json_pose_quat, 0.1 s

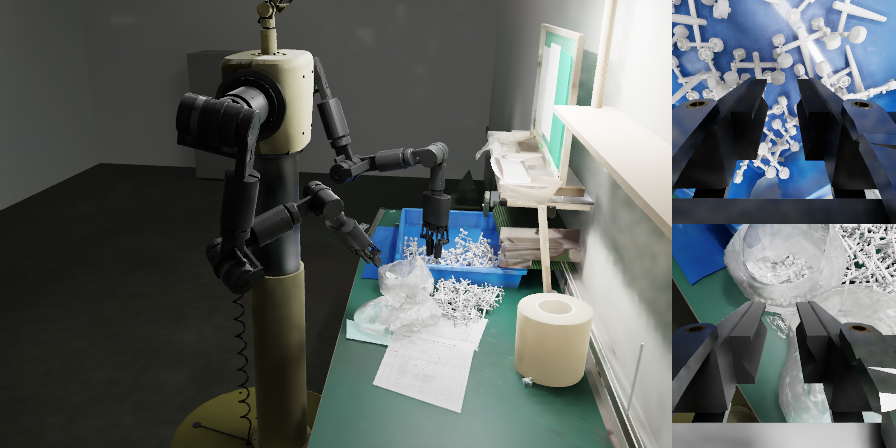R 326 57 164, 39 55 -74, 82 -58 0, 20. L 503 345 78, 1 0 -100, 76 -65 1, 20. Base. Camera 471 -1573 869, -14 93 -34, 99 15 0
{"right": {"position": [0.326, 0.057, 0.164], "rotation": [0.164, -0.829, -0.428, -0.320], "gripper": 0.020}, "left": {"position": [0.503, 0.345, 0.078], "rotation": [0.001, 0.907, 0.421, 0.005], "gripper": 0.020}, "base": [0.000, 0.000, 0.000]}

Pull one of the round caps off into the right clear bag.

{"right": {"position": [0.326, 0.058, 0.164]}, "left": {"position": [0.504, 0.346, 0.072], "gripper": 0.019}}
